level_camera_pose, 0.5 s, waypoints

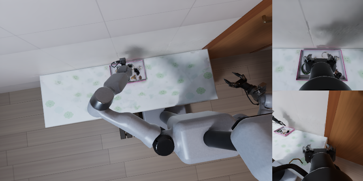R 712 1054 197, -45 62 65, 84 3 54, 88. L -98 1190 312, -7 91 40, 98 0 18, 87. Camera 1284, 0 100 8, 100 0 0
R678763299455562565584503554088 L476798328493591540598500518087

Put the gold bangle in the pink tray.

L451790324493591540598500518088
